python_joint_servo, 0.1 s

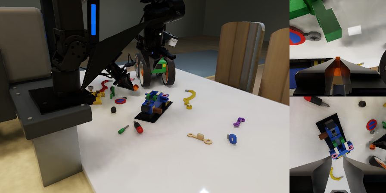R joints -1 88 46 -35 -19 -5, 285 -205 213, 20 33 -92, -11 94 32, 18. L joints -20 139 48 48 17 25, 384 51 42, 50 -51 -70, 77 63 9, 8. Camera -146 -737 383, 56 74 -37, 79 -61 0
right.servo_j([-0.025, 1.530, 0.808, -0.614, -0.328, -0.090])
right.gripper.move(0.018)
left.servo_j([-0.351, 2.427, 0.830, 0.834, 0.303, 0.430])
left.gripper.move(0.008)

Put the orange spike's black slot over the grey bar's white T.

right.servo_j([0.009, 1.690, 0.924, -0.667, -0.475, -0.055])
right.gripper.move(0.028)
left.servo_j([-0.336, 2.435, 0.812, 0.909, 0.437, 0.596])
left.gripper.move(0.000)
